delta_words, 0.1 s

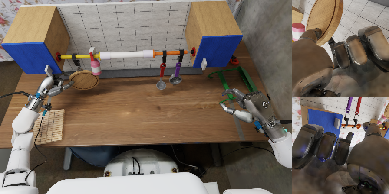R 302 615 367, -69 47 55, -7 71 -70, 30, tips -46 -145 240, -42 -183 240, -19 -147 138, 2 -149 134, 22 -156 126. L -350 710 532, 91 30 29, -29 -4 96, 9, tips -67 159 222, -67 177 223, -35 155 128, -17 158 123, 1 165 116. Camera 903, 0 85 52, 100 0 0

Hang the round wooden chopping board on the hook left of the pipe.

R right 0 tipaway 0 open 2t500500500i500500500r500500500 L left 2 down 2 away 8 cw 1 tipright 1 close 9t500500500i500499500r500500500
